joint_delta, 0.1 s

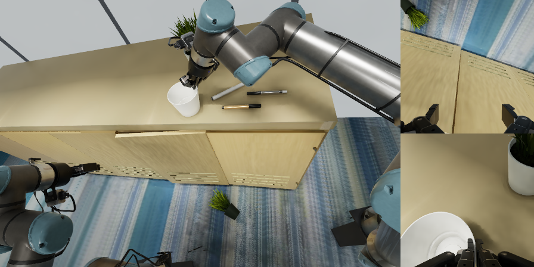R joints 122 -72 58 -107 -85 191, 540 51 930, 39 35 -85, 41 -89 -17, 5. L joints 72 -126 113 -103 -83 -15, 375 531 846, 46 -1 -89, 1 100 -1, 88. Camera 5 2 1394, 57 12 -82, -18 -95 -26

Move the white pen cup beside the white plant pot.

R497506463531502497495
